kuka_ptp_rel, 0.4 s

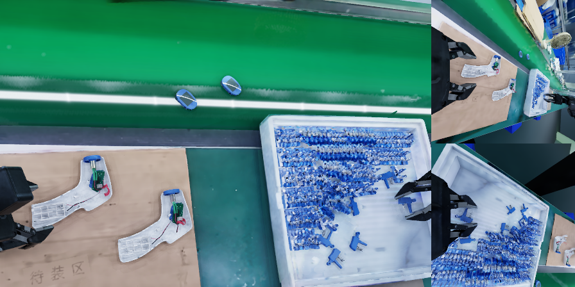R joints -32 -67 57 -45 -10 -56 77, 304 -508 58, -17 44 -88, 94 34 -1, 38. L joints -2 79 -41 -121 37 15 -25, 315 209 75, 24 -68 -70, -94 -34 0, 61. Camera 163 196 856, 30 -33 -89, -10 -94 32

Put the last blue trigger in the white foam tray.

R: PTP_REL {A1 0.26, A2 -0.51, A3 0.11, A4 -1.07, A5 0.38, A6 0.48, A7 -0.93}
R: GRIP(52.0)
L: GRIP(61.8)
